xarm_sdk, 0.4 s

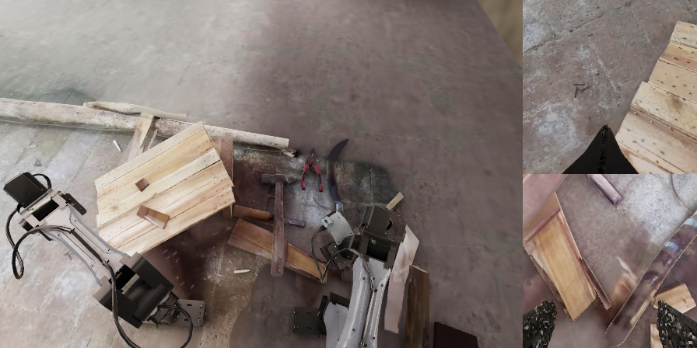R 177 -232 149, 38 20 -90, 60 -80 7, 72. L 175 499 230, 31 44 -85, 82 -57 0, 0. Camera -144 -28 977, 55 2 -83, 6 -100 2
right.set_servo_cartesian([177.1, -231.6, 149.4, 175.3, -25.3, 38.9])
right.set_gripper_position(647)
left.set_servo_cartesian([175.2, 499.4, 230.4, -179.9, -32.3, 54.8])
left.set_gripper_position(0)

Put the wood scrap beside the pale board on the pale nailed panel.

right.set_servo_cartesian([161.3, -272.2, 133.2, 178.3, -27.4, 41.2])
right.set_gripper_position(659)
left.set_servo_cartesian([175.2, 499.2, 230.2, -179.9, -32.2, 54.9])
